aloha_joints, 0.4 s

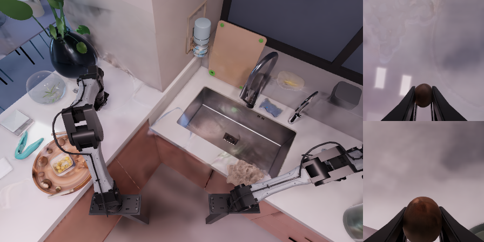R joints -75 147 115 -60 0 -70, 125 -703 -50, -2 4 -100, -8 -100 -4, 37. L joints 11 125 105 -60 -17 -54, 445 383 85, 10 31 -94, 92 -39 -3, 19. Camera -135 -20 968, 49 -1 -87, -1 -100 1
[0.191, 2.184, 1.833, -1.053, -0.289, -0.950, 0.20, -1.303, 2.568, 2.004, -1.049, 0.001, -1.223, 0.38]

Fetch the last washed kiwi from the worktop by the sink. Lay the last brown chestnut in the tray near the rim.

[0.283, 1.938, 1.556, -1.054, -0.183, -0.827, 0.15, -1.236, 2.413, 1.857, -1.133, -0.077, -1.150, 0.33]
